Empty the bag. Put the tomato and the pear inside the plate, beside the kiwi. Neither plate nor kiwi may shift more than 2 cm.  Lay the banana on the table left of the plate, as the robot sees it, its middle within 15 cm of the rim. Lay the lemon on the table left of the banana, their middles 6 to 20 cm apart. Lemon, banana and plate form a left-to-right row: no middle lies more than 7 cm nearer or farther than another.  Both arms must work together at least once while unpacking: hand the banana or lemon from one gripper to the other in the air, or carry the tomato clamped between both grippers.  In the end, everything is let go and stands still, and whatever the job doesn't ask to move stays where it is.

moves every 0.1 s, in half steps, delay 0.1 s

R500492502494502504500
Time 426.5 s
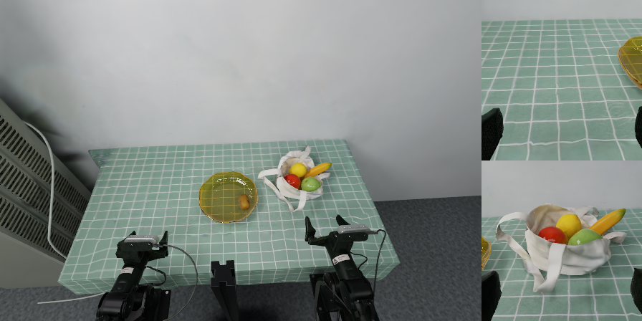C553 R566682329488523597599507511100 L425689317501540592600497500100

R500486502488502507500
R499464514471508518500
R501448524456512528500
R499440544446520535495
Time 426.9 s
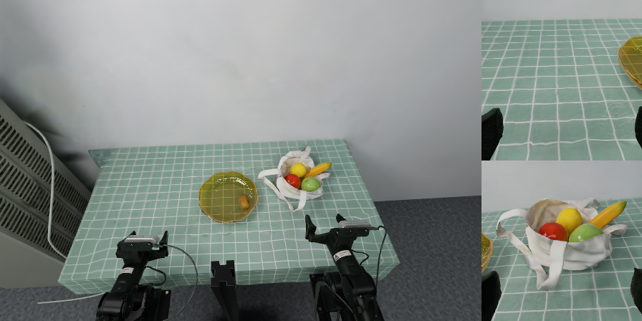C553 R565678331488535593599515507100 L425689317501540592600497500100

R499442558440526539495
R494458574437532542495
R491470586435536542500
R489490595438538540500
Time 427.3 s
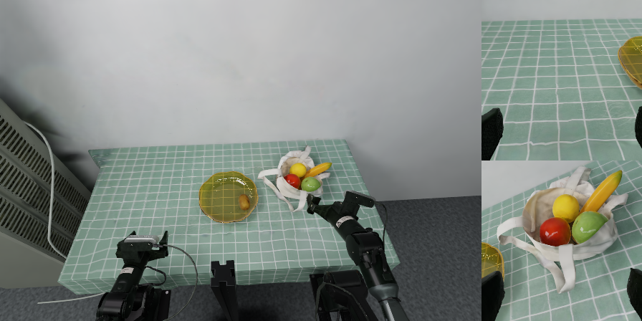C553 R564670342490563577591538481093 L425689317501540592600497500100

R484502599438538540500
R482522603437542542500
R480534605437546542500
R480556605438548540494
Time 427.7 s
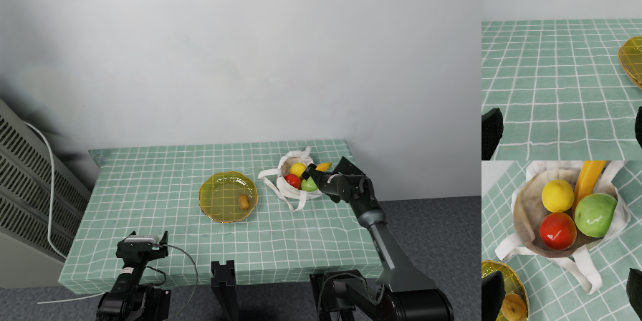C553 R561672360488585552573543447093 L425689317501540592600497500100

R478566603438548538494
R481578593440546535495
R483584581444542531500
R489568555457532522500
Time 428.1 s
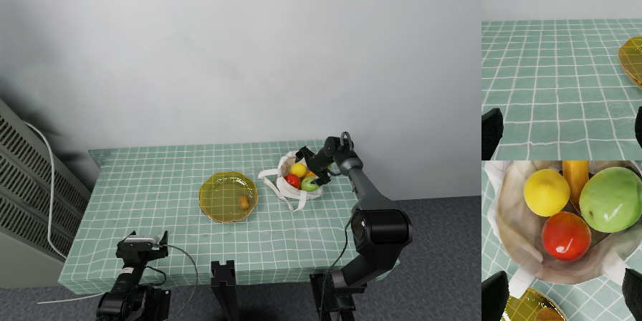C553 R558685377480595525548532418086 L425689317501540592600497500100

R494550536469522514500
R499524516484512507500
R502508506492506504500
hold
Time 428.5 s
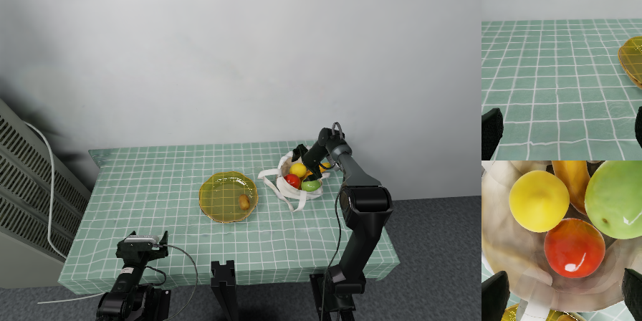C553 R557692382476596515539524411086 L425689317501540592600497500100

hold
hold
hold
hold
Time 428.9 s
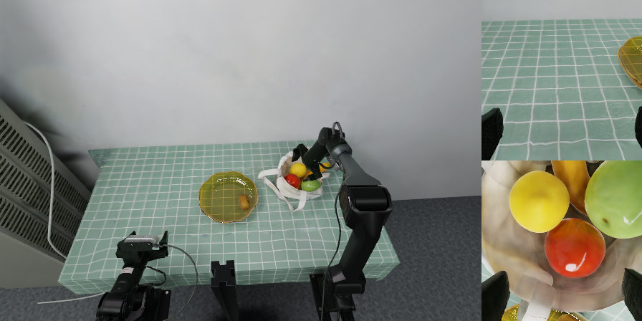C553 R557691382476596515538523411086 L425689317501540592600497500100

hold
hold
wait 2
R494514498494498500500
R490530495490494501500
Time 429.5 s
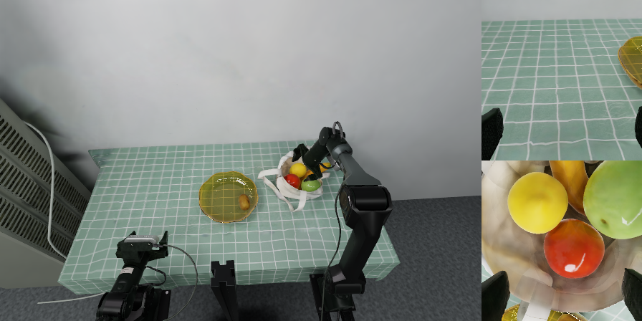C553 R557692382476596514538523410086 L425689317501540592600497500100

R480558495486492501500
R472578494484490501500
R472580496488490501500
R472576498494492502500
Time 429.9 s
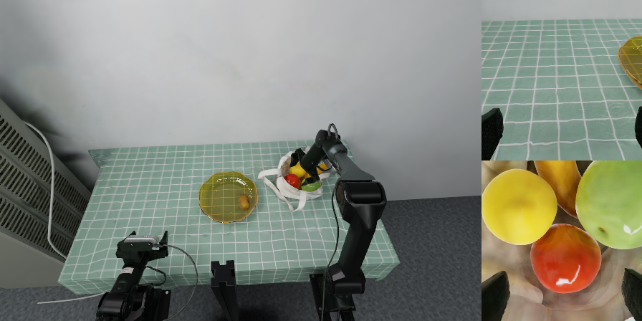C553 R555702381475597504539514409086 L425689317501540592600497500100

R476562501500494500500
R480550503
R484534501
R488524501
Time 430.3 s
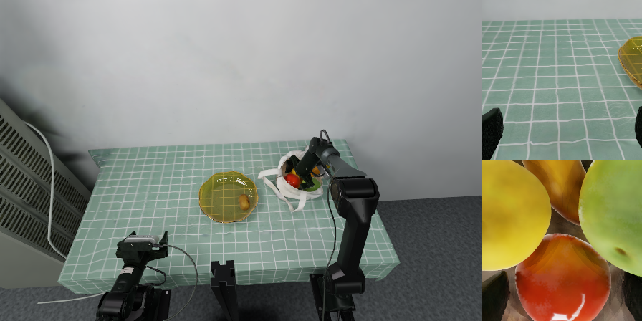C553 R553711381475597503540513409086 L425689317501540592600497500100

R490514499502496500493
R492510500502496500493
R494508498502496500486
R492508498502494500486
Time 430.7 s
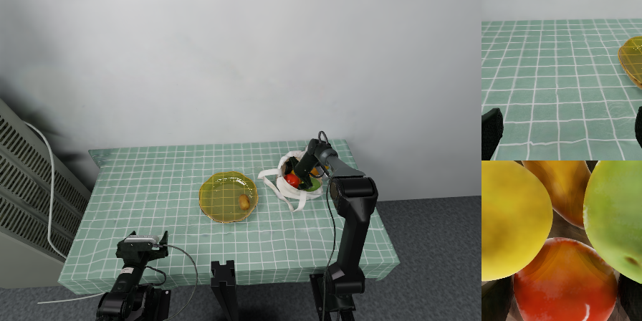C553 R552712381474597503540514409075 L425689317501540592600497500100

R494506496500494498486
R494506498500496498486
R494506498500496500486
R496506498500498500493
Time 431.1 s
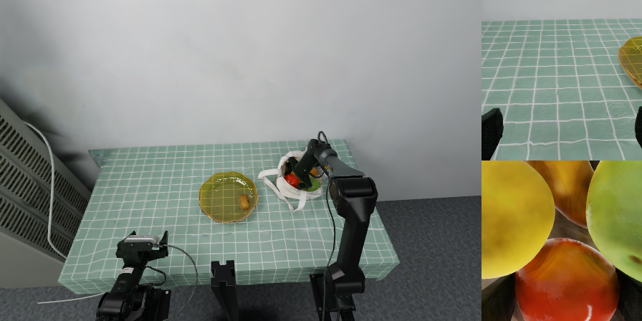C553 R552712381474597503541514410072 L425689317501540592600497500100

R498504498500498500493
R498504498500500500493
R498504498
R500504498
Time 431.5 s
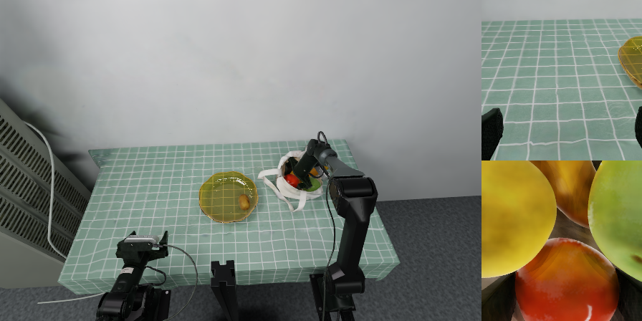C553 R552712381474597503541514410072 L425689317501540592600497500100

R500504498
R500504498
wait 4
R502486498
R504470498
R512426497510502499490
R522380497522506499490
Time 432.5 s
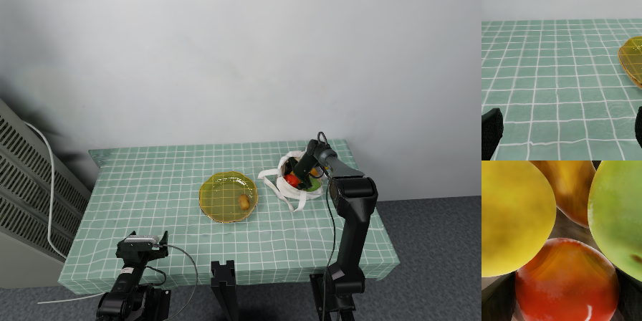C553 R552711381474597504542515410072 L425689317501540592600497500100

R526332499534508500490
R530310500542512500490
R490326499538516500490
R448346499534518502490
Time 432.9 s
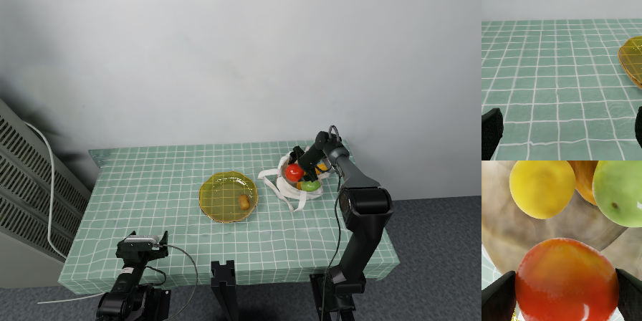C553 R553686381474594523538532413072 L425689317501540592600497500100

R396412500516514505490
R362466500504512506490
R350508501494510506490
R347528507492512506490
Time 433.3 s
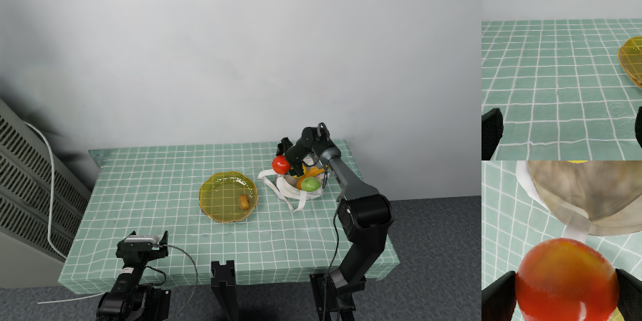C553 R531681379473593526533534412072 L425689317501540592600497500100

R347532513492512508490
R347530515494512508490
R347528515494512508490
R347530515494510508490
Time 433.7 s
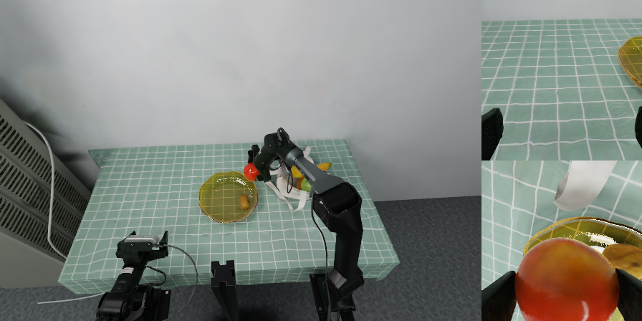C553 R504692379472594519529527408072 L425689317501540592600497500100

R373548513490508503490
R399566508486508499490
R446566505486506495490
R482556507490506495490
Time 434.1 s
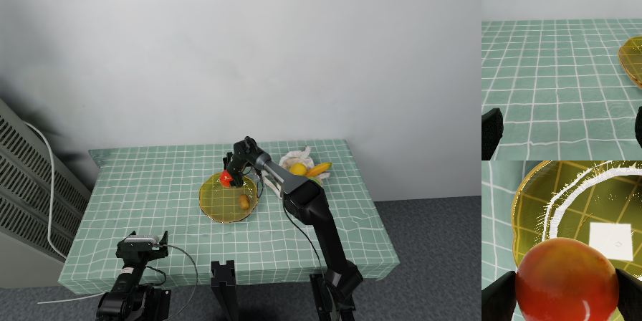C553 R484707379472595512528520406072 L425689317501540592600497500100

R502532508
R503514512
R503500514
R501496514
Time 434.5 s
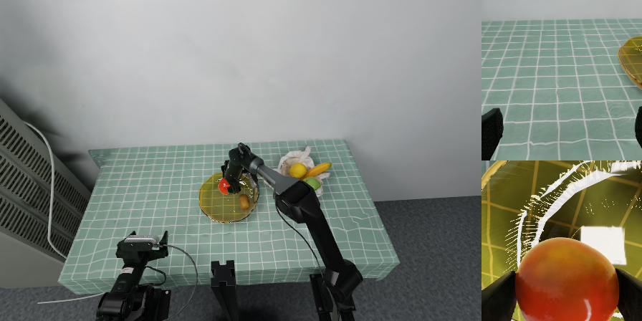C553 R484714378475596509528516405072 L425689317501540592600497500100

R503494514504504502516
R503494514502502502516
R503494512502502502511
R503484512
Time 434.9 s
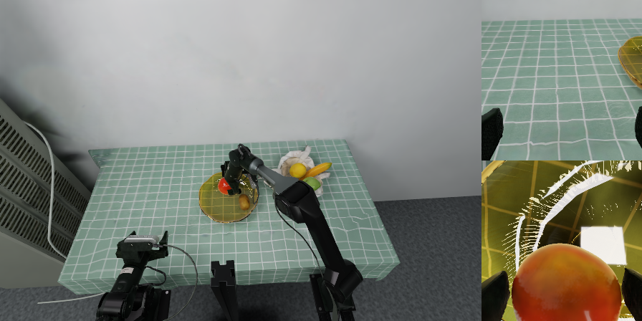C553 R484717378475597508528515405087 L425689317501540592600497500100

R503476514504502502500
R503474514504502502500
R503474514504502502500
R503480510
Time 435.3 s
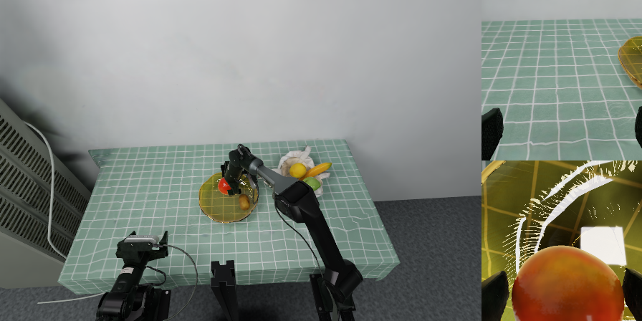C553 R484716380474596509527517405087 L425689317501540592600497500100

R504486506
R502490502
R502492500
R500496500
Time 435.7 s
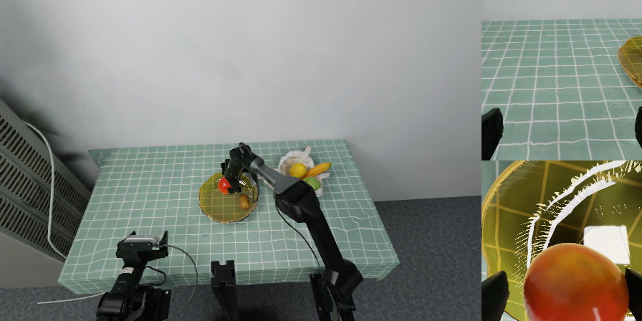C553 R484714380474596510527517405087 L425689317501540592600497500100

R500498500
hold
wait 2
R504484498
R506466496502500502500
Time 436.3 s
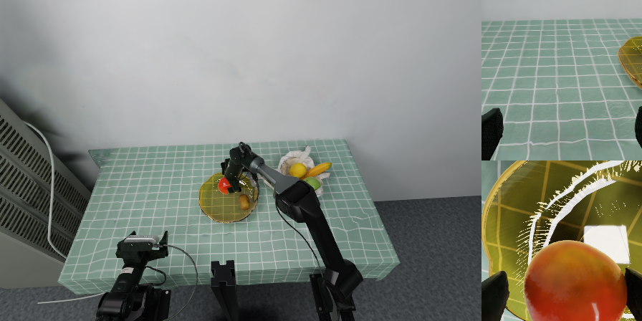C553 R484714380474596510527517405087 L425689317501540592600497500100

R518420495510500507500
R530382494516498509500
R562366496526482507500
R588364497532464504500
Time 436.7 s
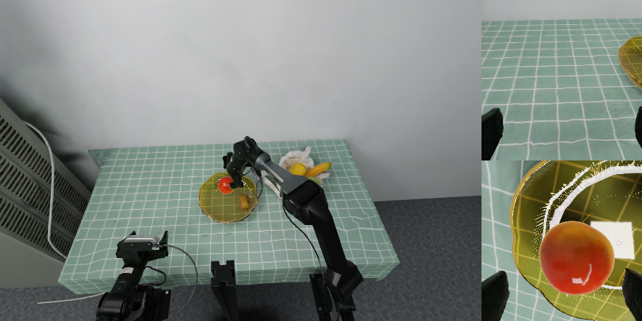C553 R488696380469594517527526407087 L425689317501540592600497500100

R614402503536444494500
R624436509537434486500
R623476513535426480495
R617500517533424478495
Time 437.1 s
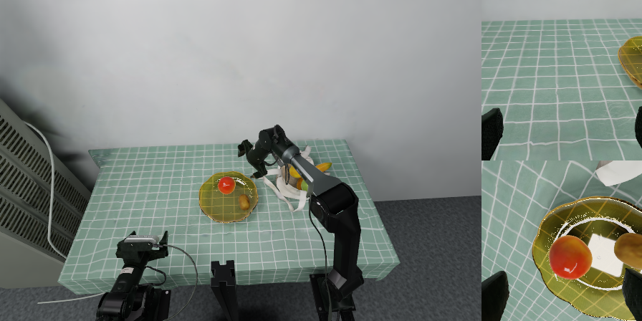C553 R509681381467591524557539428085 L425689317501540592600497500100

R613516519531424476500
R609524518531424476500
R607528520531426476500
R605528520531426476500
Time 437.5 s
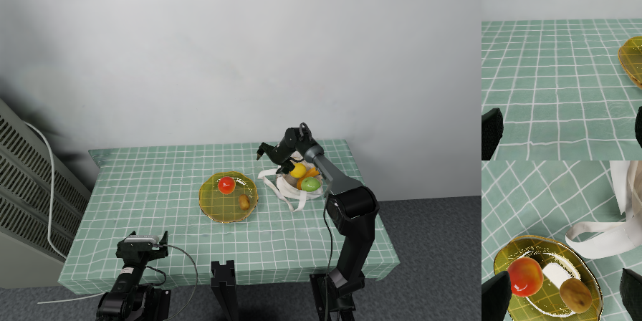C553 R529683383469592524585538464083 L425689317501540592600497500100

R605528522531426476495
R605526522531426476495
R603526522531428476495
R603526520531430476500
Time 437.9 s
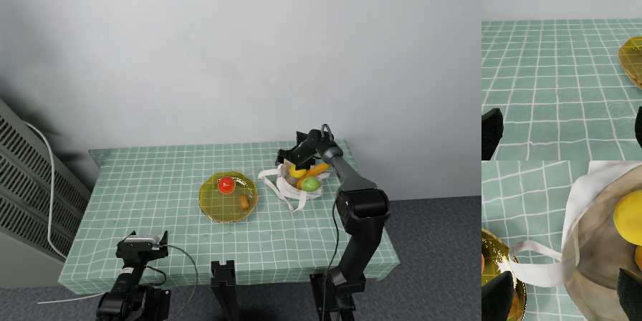C553 R547688386470592526595529507077 L425689317501540592600497500100

R595528519529434476500
R589532521527436478500
R561536520521452483500
R537542518513468489500
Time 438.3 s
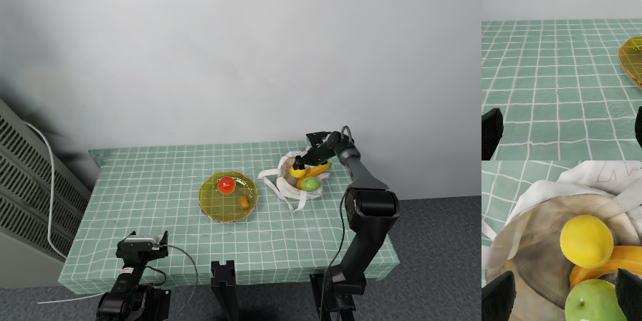C553 R563690388471591530589514543076 L425689317501540592600497500100

R515534513506484494500
R504524508502492498500
R500516506
R500514504
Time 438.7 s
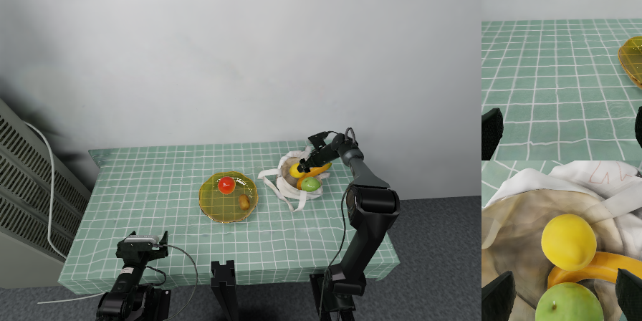C553 R564693389471591530586511550076 L425689317501540592600497500100

R500514504
R500512504
R500512504
R500508502
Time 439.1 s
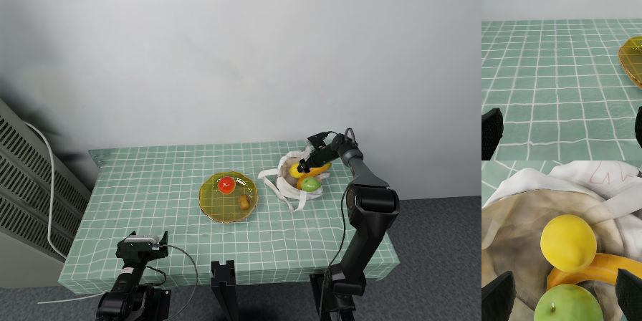C553 R564694390471591530586511550076 L425689317501540592600497500100

R500504500
hold
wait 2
R498510506500502500500
R495522512498504502500
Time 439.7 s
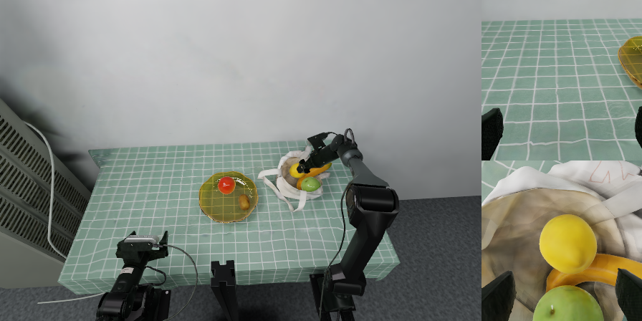C553 R564695390471591530586511550076 L425689317501540592600497500100

R487546521498506502500
R478564529498506504500
R476564529
R473558522
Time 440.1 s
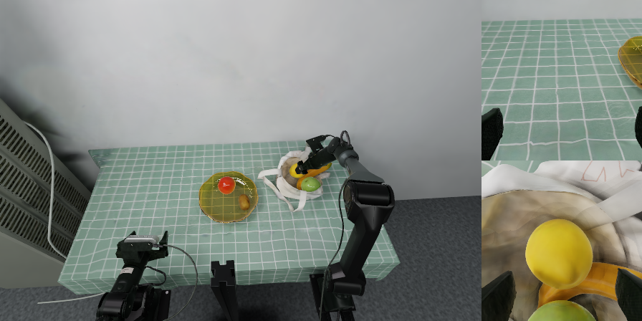C553 R564704394471591530588513546076 L425689317501540592600497500100

R477544517
R479534513
R483522509
R486514505
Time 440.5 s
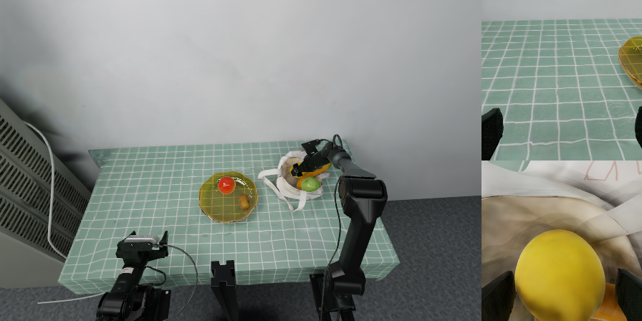C553 R562711396471591530588513546076 L425689317501540592600497500100

R488506503500498500493
R490504501500498500493
R490502499500498500486
R492500500500498500486
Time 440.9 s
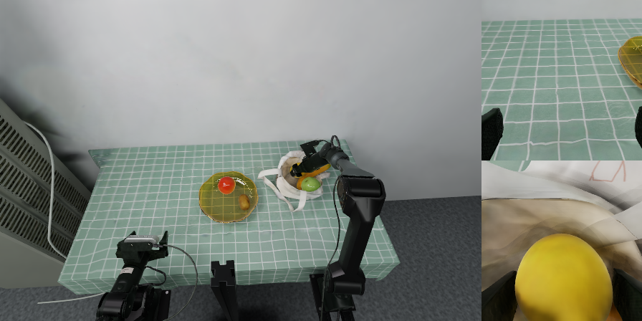C553 R561712396471591530588513546064 L425689317501540592600497500100

R492500500500498500486
R492500500500498498486
R494500500500498498486
R496500500500500500486
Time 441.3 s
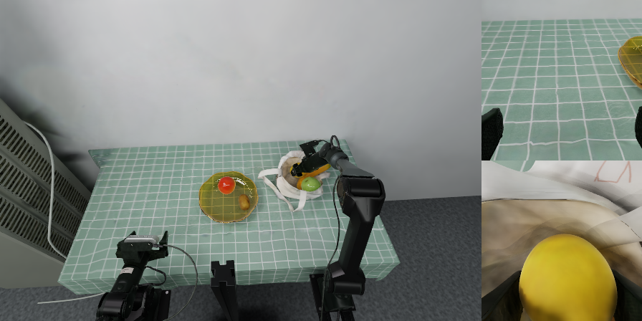C553 R560712396471591530588513546060 L425689317501540592600497500100

R498500500500500500493
R500500500500500500493
R500500500500500500493
hold
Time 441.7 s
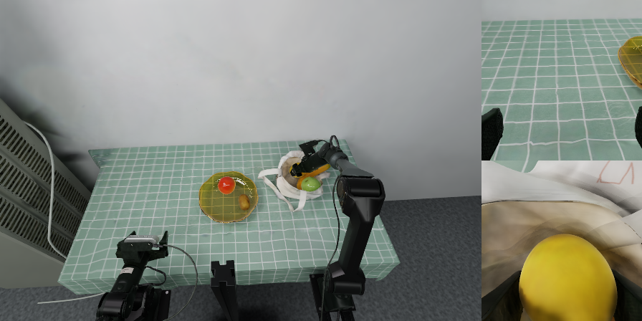C553 R560712396471591530588513546060 L425689317501540592600497500100

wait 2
R500490498 L500490500494498496500
R500482494 L500480502488496493500
R503456484 L499456514473490484500
R505428474 L501434524459484476500
R502398462 L517426549448480461494
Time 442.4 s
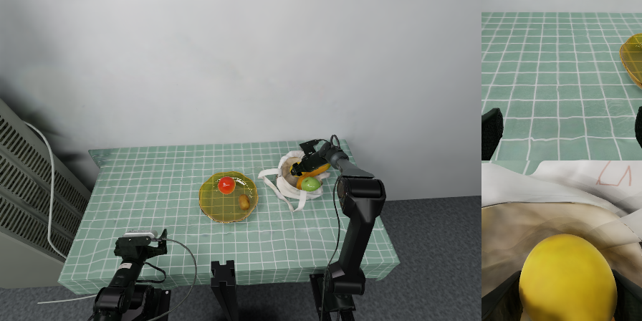C553 R560707395471591531588512546060 L425684318500551586600492505100

R499380454498500502490 L532432566443476449494
R483374449498504508490 L560452578441476439494
R467372446499508514490 L582466581444478431500
R435390446499512522490 L606480578446480427500
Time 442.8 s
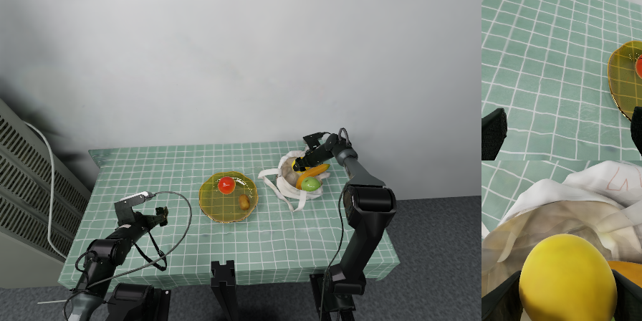C553 R558689388469590530588516545060 L432673330509574567591467524092

R409408449498514530490 L620484577446482425500
R382440453498518538490 L630486576446482423500
R370464454496520542490 L636484576446482423500
R366484462498522542490 L642484576446484423494
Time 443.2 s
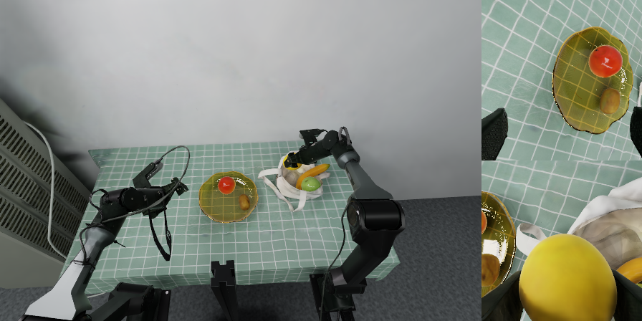C553 R541678380457584532588531537060 L451671344536582545568444547092

R365490472500522542490 L646480576446486423494
R367492476502524542490 L646482578444488425495
R369492478502524542490 L646482578442490427500
R385490481502522538490 L634488576444492431500
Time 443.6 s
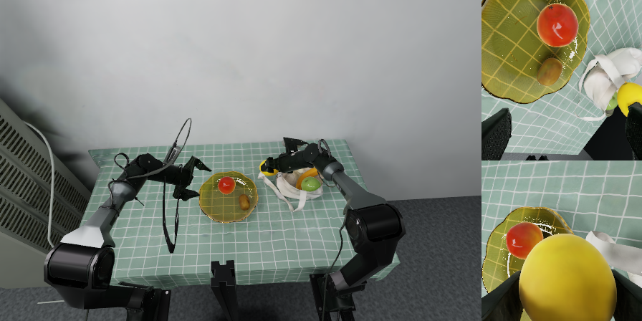C553 R518680375444574537583550526060 L473669358564571527538439570085

R403488486502520534490 L622492569448494437500
R432486492503516526490 L591496549459496452500
R454486497501512518490 L566496534470500464500
R478488501501506510490 L539494514483502479500
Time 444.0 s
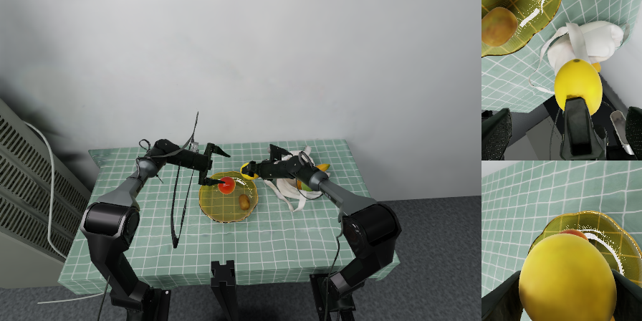C553 R504679372437565542576561519060 L488670369581556516517450585085

R492492502502504506490 L524492503491504489500
R498494502 L516492495494504494500
R500494502 L512494493496504496500
R500494500 L512496493
